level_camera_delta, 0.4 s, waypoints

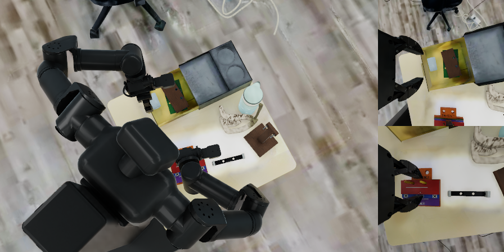R -5 1948 235, 0 100 0, 24 0 -97, 58. L -171 1874 492, 5 100 1, 23 0 -97, 77. Camera 1981, 0 98 20, 100 0 0

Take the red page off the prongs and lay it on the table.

R500499500500500500480 L500500500500500500501
